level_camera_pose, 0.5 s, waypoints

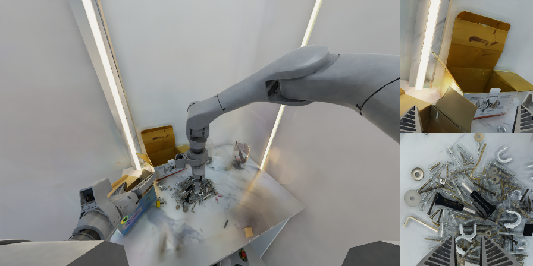R -10 549 397, 0 100 0, 1 0 100, 31. L -244 415 331, -2 37 93, 95 -30 13, 119. Base. Camera 603, 0 51 86, 100 0 0
R497637349500600500501500600031 L439604333498537593595470513119 B500500500

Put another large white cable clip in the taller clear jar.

R495641348500600500502500600031
